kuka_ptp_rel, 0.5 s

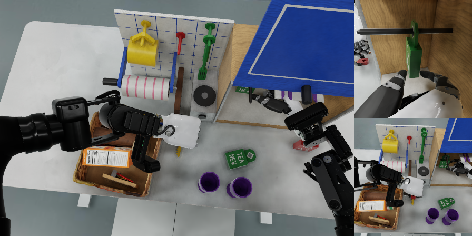R joints 23 -21 63 68 -76 11 6, 506 -167 99, 21 95 -22, 98 -21 1, 22, tips -3 144 197, -3 169 212, -20 118 166, -41 124 160, -62 131 156. L joints -77 21 8 -78 128 -1 -23, 360 5 11, 3 0 -100, -2 -100 0, 30, tips 13 119 201, 14 168 216, 27 115 170, 49 119 164, 70 124 158. Camera 176 0 757, 32 3 -95, 13 -99 1

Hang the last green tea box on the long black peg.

R: PTP_REL {A1 -6.96, A2 -7.65, A3 0.31, A4 13.52, A5 -2.79, A6 -1.35, A7 -3.83}
R: GRIP(31.0)
R: SET_thumb({thumb_x 0.0, thumb_y -0.9, thumb_z 0.7})
R: SET_index({index_x 0.2, index_y 1.6, index_z 0.0})
L: PTP_REL {A1 0.17, A2 0.16, A3 0.09, A4 -0.34, A5 0.04, A6 0.01, A7 0.50}
L: GRIP(0.0)
L: SET_thumb({thumb_x 0.0, thumb_y 0.9, thumb_z -0.3})
L: SET_index({index_x 0.2, index_y -3.4, index_z -0.2})
